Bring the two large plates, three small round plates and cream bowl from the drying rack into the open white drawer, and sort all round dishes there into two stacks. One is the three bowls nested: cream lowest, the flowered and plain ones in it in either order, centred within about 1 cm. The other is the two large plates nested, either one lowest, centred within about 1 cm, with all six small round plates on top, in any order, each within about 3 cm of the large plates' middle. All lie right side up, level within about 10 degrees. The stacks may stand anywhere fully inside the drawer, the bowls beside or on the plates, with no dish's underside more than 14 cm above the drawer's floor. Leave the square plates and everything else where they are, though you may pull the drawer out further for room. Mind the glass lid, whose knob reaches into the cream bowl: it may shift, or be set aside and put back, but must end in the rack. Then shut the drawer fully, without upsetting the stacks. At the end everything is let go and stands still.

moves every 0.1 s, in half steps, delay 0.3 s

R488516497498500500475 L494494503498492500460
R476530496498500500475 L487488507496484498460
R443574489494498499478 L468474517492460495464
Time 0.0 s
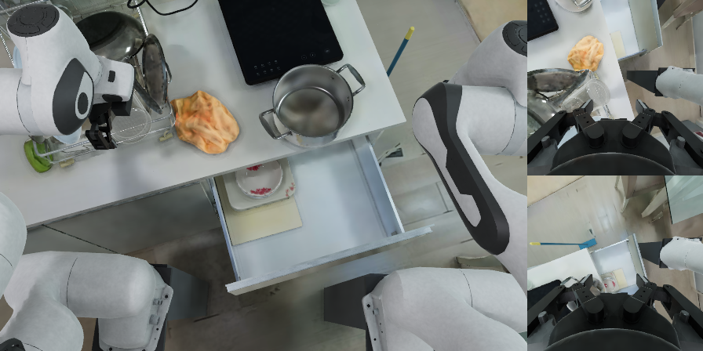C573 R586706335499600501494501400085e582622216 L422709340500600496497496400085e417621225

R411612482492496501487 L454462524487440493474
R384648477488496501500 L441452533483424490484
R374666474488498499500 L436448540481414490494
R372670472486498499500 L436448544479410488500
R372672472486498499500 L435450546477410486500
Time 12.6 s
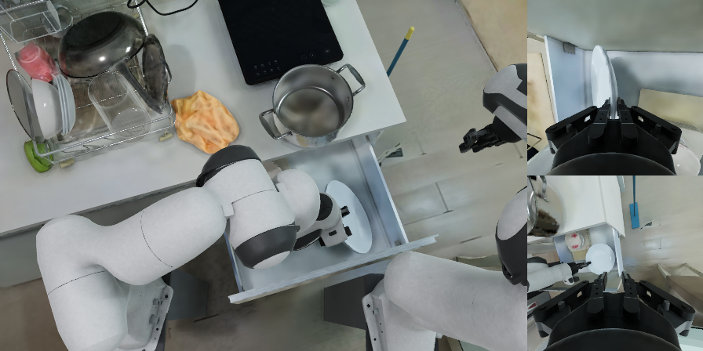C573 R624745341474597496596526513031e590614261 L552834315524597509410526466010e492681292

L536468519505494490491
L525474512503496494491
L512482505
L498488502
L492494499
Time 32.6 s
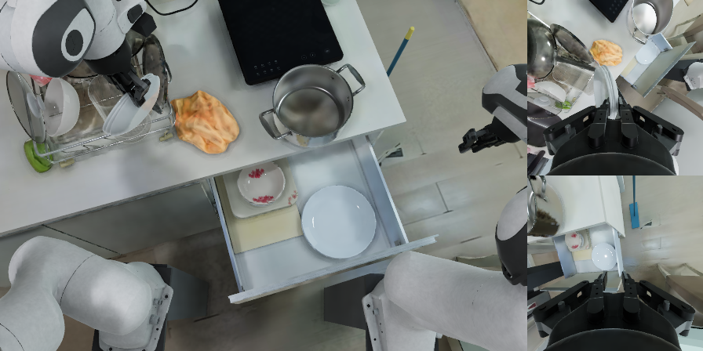C573 R623745341474597496596526513031e590614261 L444685342507599485575485436014e404618238

L661584459500576484490
L659592459499574486490
L657600459499570486490
L655606458499570488490
L650614464501568488490
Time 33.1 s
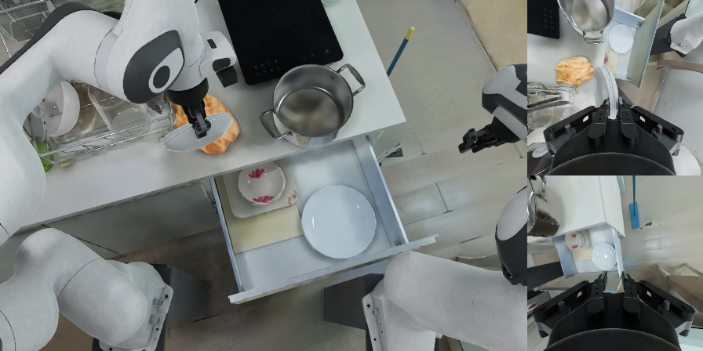C573 R623745341474597496596526513031e590614261 L473700331502598478535479409014e407616247

L646618468501566486490
L641626473503562486490
L637630477503560484490
L630634482505556484490
L628636486508554483490
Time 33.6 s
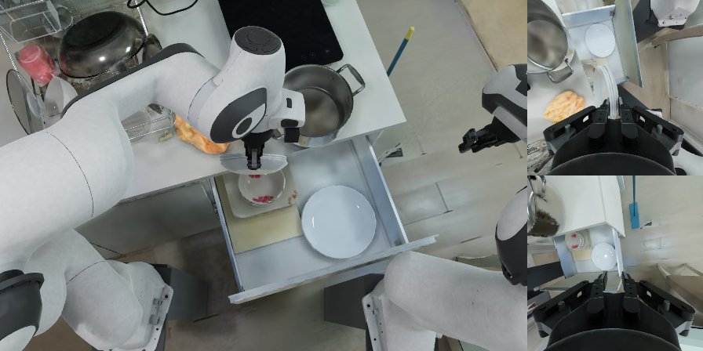C573 R623745341474597496596526513031e590614261 L498722322494597478493478403014e421614260

L625640494510552481490
L621644499512550481490
L616650507514550481490
L611656513518548480490
L607662518520546478490
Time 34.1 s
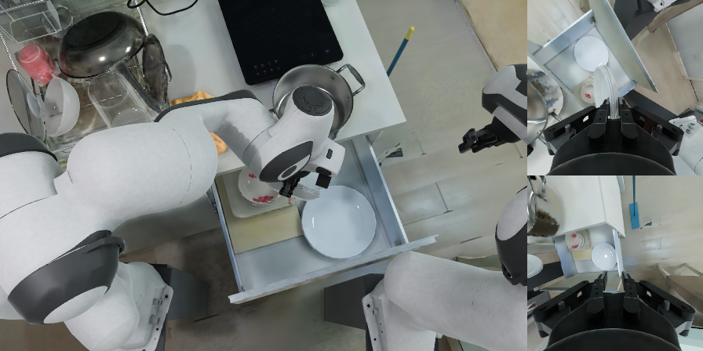C573 R623745341474597496596526513031e590614261 L517750316494599484460483410014e441619274

L602668522520544478490
L600670524520542476490
L600674526523542474490
L600674529523540474490
L600676529525540474490
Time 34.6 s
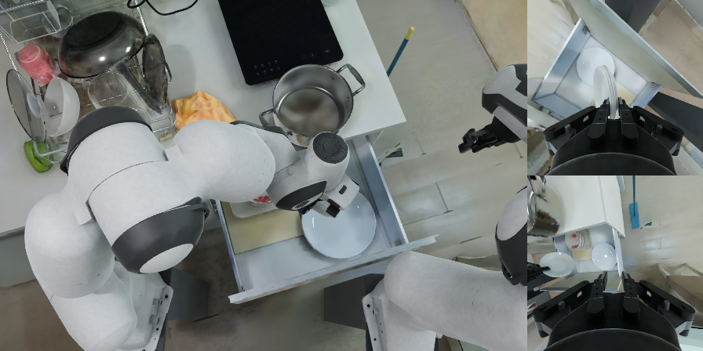C573 R623745341474597496596526513031e590614261 L532782315500600494436496424014e463634287

L602676530525540474490
L605676532527542472490
L603664532527540472490
L601654532525538472490
L594626531523534474490
